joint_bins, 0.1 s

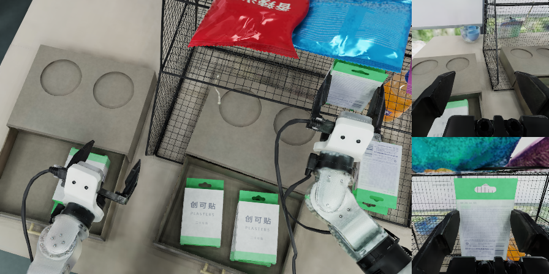R joints -79 -54 65 -3 75 -9 -54, 444 -103 284, 98 -1 20, -1 -100 -1, 65. L joints 6 33 31 -42 -42 44 -7, 292 231 140, 97 -13 -21, -13 -99 -1, 81. Camera 73 16 934, 34 9 -94, 26 -97 0

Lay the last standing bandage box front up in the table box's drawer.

128 124 128 119 129 129 123 185 126 131 130 131 121 131 123 255
